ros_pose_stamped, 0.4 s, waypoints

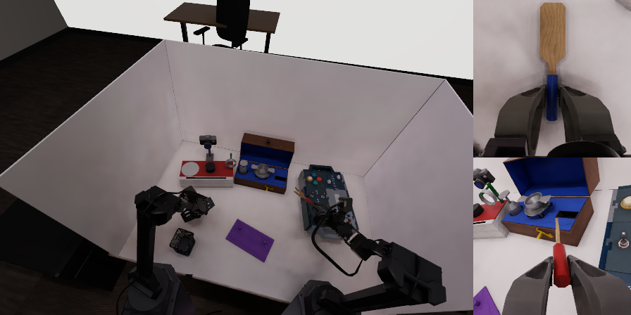R 357 -286 189, 79 49 -38, 34 -86 -38, 13. L 352 235 14, 30 26 -92, 65 -76 0, 13. Camera -66 26 987, 63 3 -78, 9 -100 3
right_pose: {position: {x: 0.3571, y: -0.2865, z: 0.1890}, orientation: {x: -0.829, y: -0.052, z: -0.491, w: 0.263}}
right_gripper: {position: 0.0134}
left_pose: {position: {x: 0.3518, y: 0.2349, z: 0.0145}, orientation: {x: -0.918, y: -0.339, z: -0.192, w: 0.072}}
left_gripper: {position: 0.0133}

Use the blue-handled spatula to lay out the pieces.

right_pose: {position: {x: 0.3571, y: -0.2864, z: 0.1890}, orientation: {x: -0.829, y: -0.053, z: -0.491, w: 0.262}}
right_gripper: {position: 0.0000}
left_pose: {position: {x: 0.3497, y: 0.2273, z: 0.0650}, orientation: {x: -0.924, y: -0.321, z: -0.195, w: 0.074}}
left_gripper: {position: 0.0000}
